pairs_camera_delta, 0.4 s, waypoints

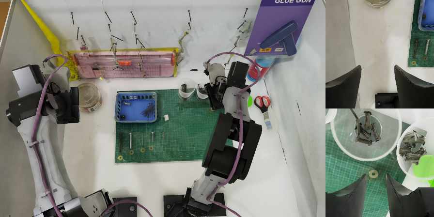R 202 -24 967, -17 -6 98, 92 -36 14, 30. L -288 23 763, -2 -6 100, 100 -4 2, 51. Camera 920, 1 -40 -92

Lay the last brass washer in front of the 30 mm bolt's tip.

R: position x=-4 y=+21 z=+21 rotation rx=-2.2 ry=-1.0 rz=+0.4 grip=+1 | L: rotation rx=+0.0 ry=+0.1 rz=+0.0
